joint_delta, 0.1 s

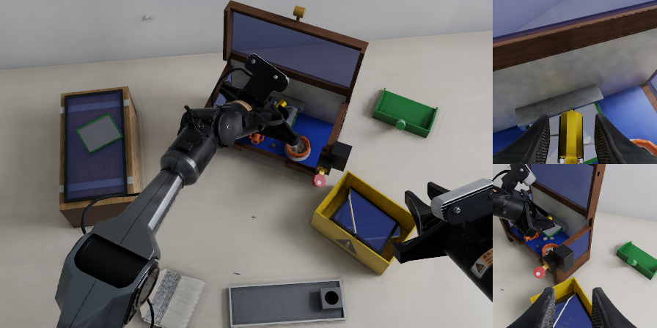R joints 15 45 -35 -1 25 1, 262 -235 273, 85 22 -48, 24 -97 0, 27. L joints -31 143 -121 -28 29 35, 527 -92 109, 51 -57 -65, -75 -66 -1, 34. Camera 4 33 950, 44 -6 -89, -13 -99 0

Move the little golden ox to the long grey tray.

R500500500500500500501 L501501498493502510494
